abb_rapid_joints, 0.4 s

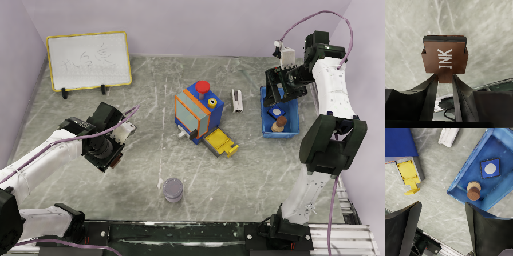R joints -9 111 108 -72 -26 -29, 395 -306 187, 30 40 -86, 45 -86 -25, 76. L joints -26 72 49 -54 -7 10, 198 235 94, 26 -2 -96, -55 -82 -14, 24. Camera -175 -14 938, 52 -3 -86, 1 -100 4
T_ROB_R: MoveAbsJ [-9.0,110.9,107.6,-72.2,-26.3,-29.2], vmax, fine, tool0;
T_ROB_R: g_MoveTo 75.5;
T_ROB_L: MoveAbsJ [-26.1,71.6,48.8,-54.0,-6.6,9.8], vmax, fine, tool0;
T_ROB_L: g_MoveTo 23.6;

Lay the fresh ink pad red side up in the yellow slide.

T_ROB_R: MoveAbsJ [-5.6,103.6,98.7,-75.4,-34.3,-14.5], vmax, fine, tool0;
T_ROB_R: g_MoveTo 76.1;
T_ROB_L: MoveAbsJ [-35.1,67.1,53.6,-53.8,-14.1,13.9], vmax, fine, tool0;
T_ROB_L: g_MoveTo 10.6;
